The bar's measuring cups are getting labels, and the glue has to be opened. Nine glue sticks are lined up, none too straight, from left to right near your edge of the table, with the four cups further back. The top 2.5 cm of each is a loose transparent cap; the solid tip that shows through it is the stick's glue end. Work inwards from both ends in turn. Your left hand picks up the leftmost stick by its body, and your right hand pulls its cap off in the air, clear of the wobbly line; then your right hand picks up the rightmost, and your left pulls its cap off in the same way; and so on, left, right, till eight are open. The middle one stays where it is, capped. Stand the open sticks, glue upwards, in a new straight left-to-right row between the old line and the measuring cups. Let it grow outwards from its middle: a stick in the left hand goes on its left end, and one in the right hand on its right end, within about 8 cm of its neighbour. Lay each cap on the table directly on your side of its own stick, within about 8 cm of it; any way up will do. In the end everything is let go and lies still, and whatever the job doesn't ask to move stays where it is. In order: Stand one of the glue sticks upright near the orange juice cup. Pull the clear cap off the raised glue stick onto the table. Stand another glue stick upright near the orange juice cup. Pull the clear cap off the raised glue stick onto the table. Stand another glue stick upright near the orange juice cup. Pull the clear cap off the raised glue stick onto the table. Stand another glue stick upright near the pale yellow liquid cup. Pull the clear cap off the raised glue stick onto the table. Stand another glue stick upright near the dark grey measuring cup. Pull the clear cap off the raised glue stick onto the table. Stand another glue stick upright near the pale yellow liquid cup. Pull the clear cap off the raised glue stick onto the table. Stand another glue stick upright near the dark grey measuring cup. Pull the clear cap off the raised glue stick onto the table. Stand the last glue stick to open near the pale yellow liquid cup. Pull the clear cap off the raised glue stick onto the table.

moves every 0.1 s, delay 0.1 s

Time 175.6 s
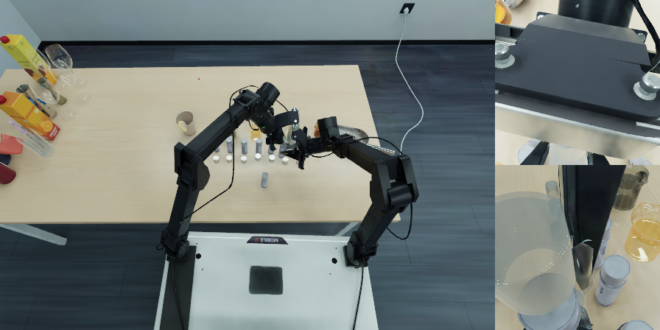C562 R529715378415550517520501598023 L527699378556583498500497400025

R538503501500504500490 L487498504502488498490
R536501500500503500490 L493499503502488498490
R536502502500503500490 L496500502502487499490
R536503503499504500490 L499500502502487499490
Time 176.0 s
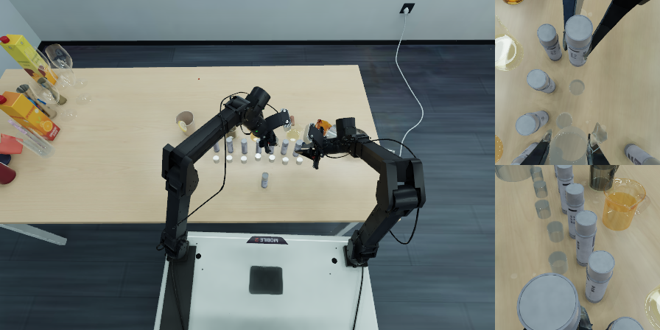C562 R544715379416550522526501596023 L521701378556583506514497401025

R534502505500504500490 L501500502501488499490
R529506513499504501490 L501501502501486499490
R525510521499504501490 L500502502501484499490
R517509518 L500500502502487499490
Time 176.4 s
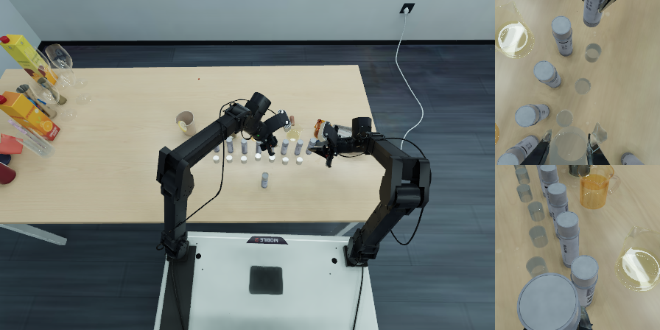C562 R555716382418550527532500595023 L521702378554583514528498404025

R511514515499502501490 L500500503502486499490
R508521514499502501490 L499502503501484499490
R505526511 L500503502501482499490
R503523508 L500503502502481499490
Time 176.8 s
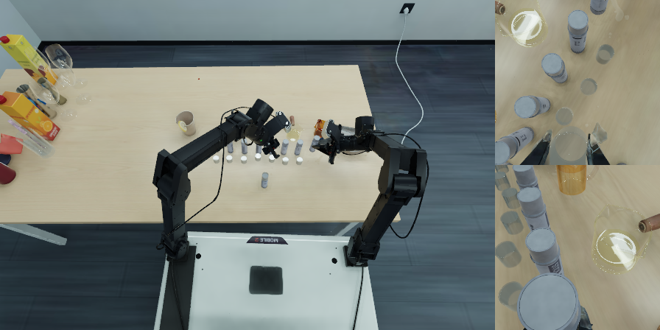C562 R560721389419550530535501594023 L521704377550583523544499410025

R501518503 L500502503502480499490
R501516501 L500502503502480498490
R501510500 L499502504502481498490
R501505500 L499501503501482499490
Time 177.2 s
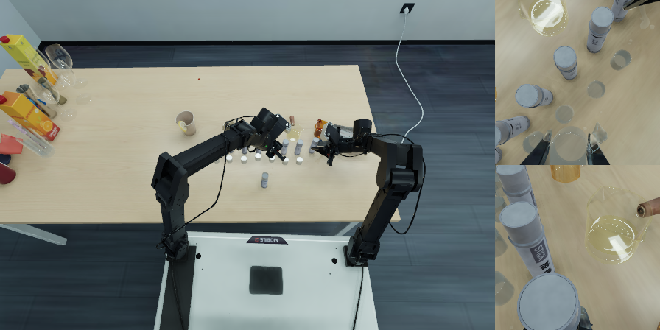C562 R561728391419550530535500594023 L521707377542583536565500424025

R500503499499500500522 L499500503501485499490
R500503500499500500522 L498501503501487499490
R504494498499501500519 L512505503501490499490
R507486497 L527508502502492499490
